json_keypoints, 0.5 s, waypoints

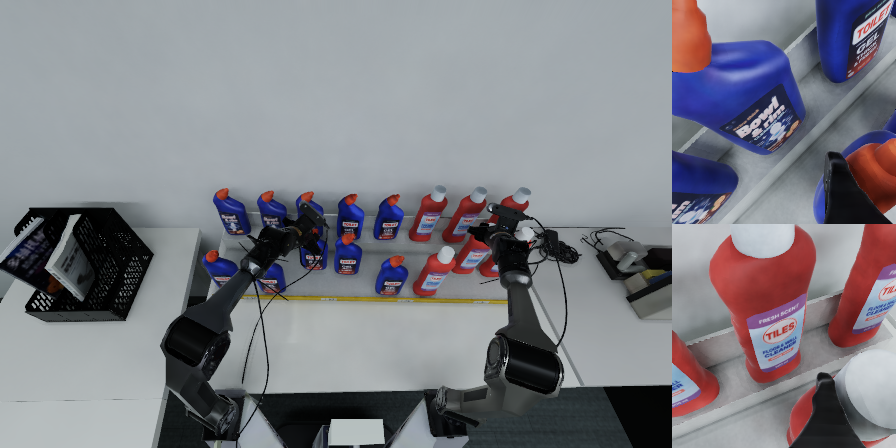R 428 -462 275, 71 -33 -62, -42 -91 1, 39. L 443 73 242, 64 -32 -70, -65 -71 -27, 32. Camera -71 30 947, 62 -4 -79, -2 -100 3
{"right": {"points": [342.8, -422.3, 350.0, 440.2, -434.9, 274.9, 415.5, -488.8, 275.4]}, "left": {"points": [365.5, 111.0, 326.0, 425.9, 54.3, 235.5, 459.3, 91.1, 249.4]}}

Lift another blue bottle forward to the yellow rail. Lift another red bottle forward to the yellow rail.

{"right": {"points": [319.6, -418.5, 343.8, 407.6, -449.2, 267.5, 399.2, -467.3, 267.7]}, "left": {"points": [340.2, 115.3, 320.5, 411.5, 71.4, 234.0, 424.3, 85.7, 239.6]}}
